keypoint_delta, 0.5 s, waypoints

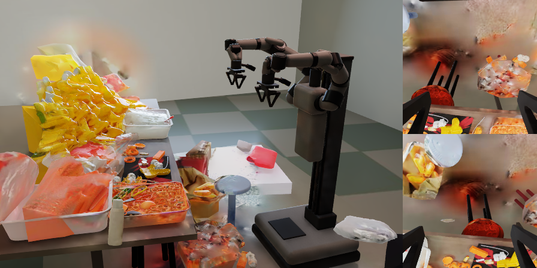R 188 480 2109, 0 100 0, 31 0 -95, 89. L 303 481 1753, -1 100 0, 30 0 -95, 89. Base. Camera 833, 0 34 94, 100 0 0

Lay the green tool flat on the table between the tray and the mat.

R500500501500501499500501499 L500500500500500500500500500 B526502496
